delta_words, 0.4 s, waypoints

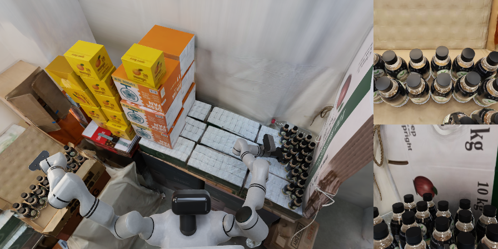R 549 1217 551, 92 39 3, 3 0 -100, 48. L -661 1122 417, -34 92 21, 47 -3 88, 24. Camera 1303, -2 84 54, 100 2 0

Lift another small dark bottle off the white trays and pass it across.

R right 2 down 1 tipaway 0 close 48 L left 2 down 7 tipaway 0 open 22
